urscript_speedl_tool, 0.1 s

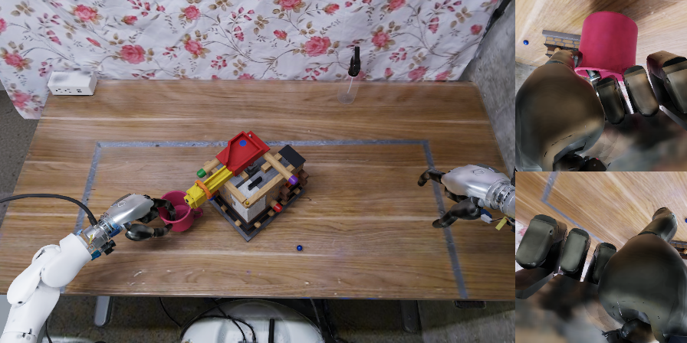R 378 770 350, -26 96 -2, 9 0 -100, 82, tips -8 -125 242, -10 -225 241, 9 -150 145, 31 -152 139, 49 -153 126. L -217 943 378, 71 70 -3, 12 -8 99, 5, tips -28 163 220, -28 179 219, -17 159 128, 3 163 122, 21 171 111. Camera 1041, 0 87 49, 100 0 0

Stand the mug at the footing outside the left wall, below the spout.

speedl(in_tool([0.000, 0.000, 0.000, 0.00, 0.00, 0.00]), a=5) # right
rq_move(28) # right
set_thumb([0.000, 0.000, 0.000]) # right
set_index([0.000, 0.000, 0.000]) # right
set_middle([0.000, 0.000, 0.000]) # right
set_ring([0.000, 0.000, 0.000]) # right
set_little([0.000, 0.000, 0.000]) # right
speedl(in_tool([-0.036, -0.020, 0.046, 0.11, -0.02, 0.16]), a=5) # left
rq_move(255) # left
set_thumb([0.000, 0.000, 0.000]) # left
set_index([0.000, 0.000, 0.000]) # left
set_middle([0.000, 0.000, 0.000]) # left
set_ring([0.000, 0.000, 0.000]) # left
set_little([0.000, 0.000, 0.000]) # left
